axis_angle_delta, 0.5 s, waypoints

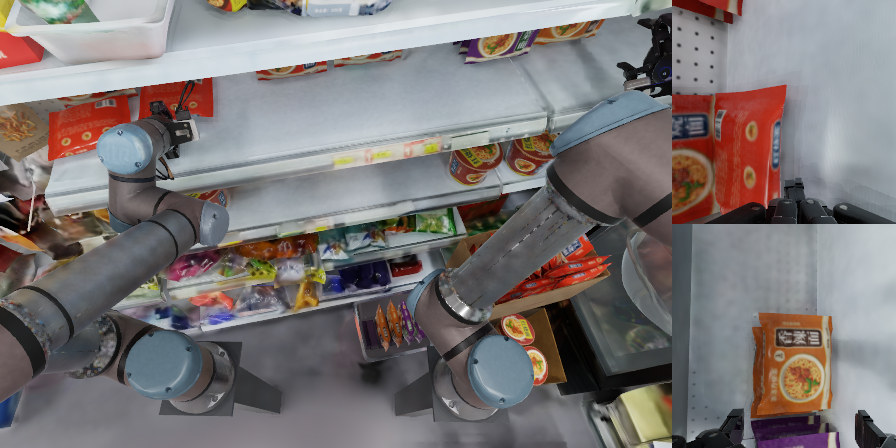R 680 -664 136, 95 20 -24, -24 -4 -97, 88. L 526 390 26, 77 17 -62, -60 -13 -79, 1. Camera -97 -25 678, 48 3 -87, 2 -100 -2

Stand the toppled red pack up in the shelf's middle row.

right position: 0.0 0.0 0.0
left position: 1.2 0.3 0.1; rotation: 0.05 -0.98 -0.18 0.2; gripper: 0.0
